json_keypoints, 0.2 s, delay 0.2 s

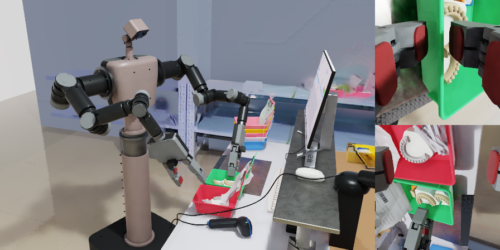R 574 -148 138, 23 48 -85, -91 -21 -36, 106. L 584 139 49, 25 -59 -77, 26 -72 64, 30. Base. Head 16 48. Camera 1482 -1174 900, -63 69 -34, 74 67 0
{"right": {"points": [546.4, -205.5, 240.4, 630.8, -135.1, 161.1, 516.3, -161.5, 115.8]}, "left": {"points": [554.6, 209.9, 141.1, 590.9, 121.1, 64.9, 578.0, 157.0, 33.1]}, "base": [0.0, 0.0, 0.000], "head": [0.278, 0.835]}

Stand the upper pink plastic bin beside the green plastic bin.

{"right": {"points": [546.4, -205.4, 240.2, 630.9, -135.1, 160.9, 516.3, -161.5, 115.6]}, "left": {"points": [554.2, 209.7, 143.7, 591.5, 117.8, 70.2, 576.6, 159.3, 33.3]}, "head": [0.277, 0.835]}
